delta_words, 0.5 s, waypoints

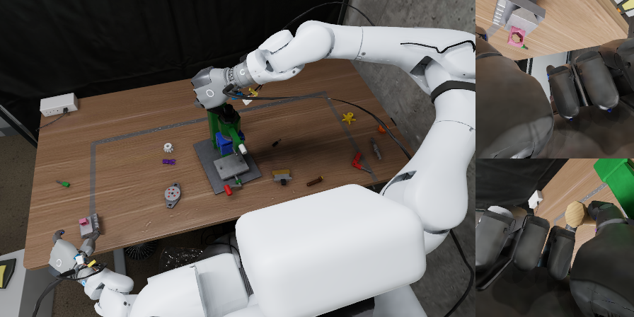R -82 612 610, -19 57 80, 97 0 23, 16, tips -59 -151 230, -57 -176 231, -30 -144 134, -9 -147 131, 10 -154 122. L -488 904 297, -13 80 59, -99 -8 -11, 86, tips -73 119 224, -75 224 224, -30 153 127, -9 155 124, 10 161 115. Camera 993, 0 84 54, 100 0 0

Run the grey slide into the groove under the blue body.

R right 0 tipaway 0 close 11t500501500i500500500 L right 19 down 21 away 4 tipaway 6 ccw 15 tipright 3 close 1t500500500i500500500r500500500
